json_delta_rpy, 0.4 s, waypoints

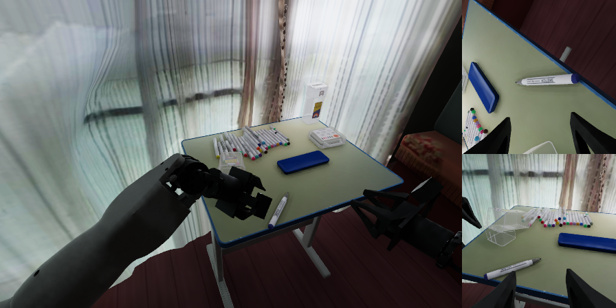R 486 -221 156, 82 56 -9, 57 -82 0, 45. L 534 0 106, 28 -69 -67, -62 41 -67, 54. Base. Camera 154 61 536, 80 0 -60, 0 -100 -1

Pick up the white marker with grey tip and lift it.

{"right": {"position": {"x": -0.1, "y": 0.2, "z": -0.2}, "rotation": {"roll": 0.0, "pitch": 0.1, "yaw": 0.0}}, "left": {"position": {"x": 3.8, "y": -10.7, "z": -4.0}, "rotation": {"roll": 15.4, "pitch": -0.1, "yaw": -8.9}}, "base": {"forward": 0.0, "left": -0.1, "turn_left": 0.0}}
